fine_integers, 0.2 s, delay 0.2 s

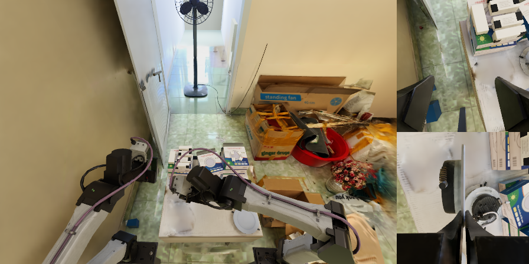R 182 45 201, 31 55 -77, 95 -14 28, 3. L 265 254 249, 82 -16 -55, -20 -98 -1, 86. Camera -77 23 837, 69 3 -72, 4 -100 0
18231,4487,20097,-20232,-19133,-9503,269,26503,25420,24908,26775,-2789,14366,8619

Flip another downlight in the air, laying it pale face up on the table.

21638,9708,17103,-15726,-23134,-16802,0,24985,29069,23106,28498,-3676,10498,8695
